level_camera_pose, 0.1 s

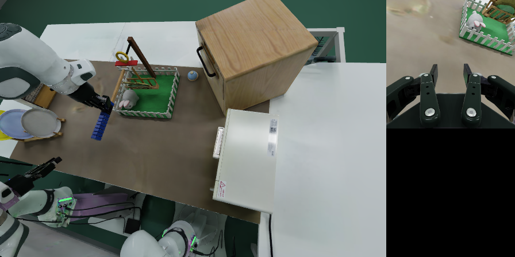R -730 587 102, 20 61 76, 95 -30 0, 44. L -455 508 292, -3 100 -3, 98 2 -18, 21. Camera 810, -17 93 34, 98 18 0
R317647275520561576595470500044 L386627323497600497598502482021

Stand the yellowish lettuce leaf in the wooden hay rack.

L387631326499600498598501482000
